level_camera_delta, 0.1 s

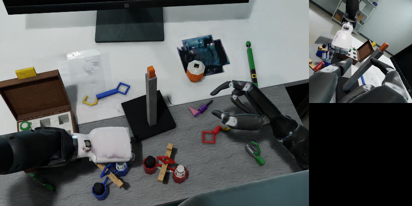R 125 606 329, -100 8 -5, -9 -58 81, 30, tips 3 87 173, 5 141 186, -7 91 119, -27 92 121, -46 95 119. L -83 793 271, 5 100 1, 100 -5 8, 16, tips 14 106 163, 16 148 169, 22 103 108, 41 105 108, 58 110 104. Camera 868, 0 88 48, 100 0 0

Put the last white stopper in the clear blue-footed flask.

R498502499500500499504t500501500 L499505500500500501489t500500500
